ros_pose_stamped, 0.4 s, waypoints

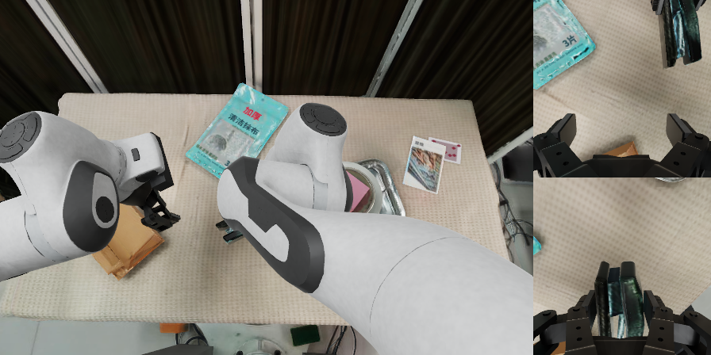R 388 6 157, -17 27 -95, -86 -51 0, 43. L 394 183 215, 11 -28 -95, -91 -41 2, 85. Camera 183 -21 892, 37 2 -93, 6 -100 1
right_pose: {position: {x: 0.3884, y: 0.0056, z: 0.1569}, orientation: {x: -0.857, y: 0.488, z: 0.142, w: 0.079}}
right_gripper: {position: 0.0429}
left_pose: {position: {x: 0.3941, y: 0.1826, z: 0.2153}, orientation: {x: 0.830, y: -0.537, z: 0.122, w: 0.089}}
left_gripper: {position: 0.0846}

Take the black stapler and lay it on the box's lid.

right_pose: {position: {x: 0.3976, y: 0.0468, z: 0.1649}, orientation: {x: -0.832, y: 0.527, z: 0.146, w: 0.090}}
right_gripper: {position: 0.0027}
left_pose: {position: {x: 0.3746, y: 0.1552, z: 0.2142}, orientation: {x: 0.820, y: -0.538, z: 0.164, w: 0.107}}
left_gripper: {position: 0.0845}
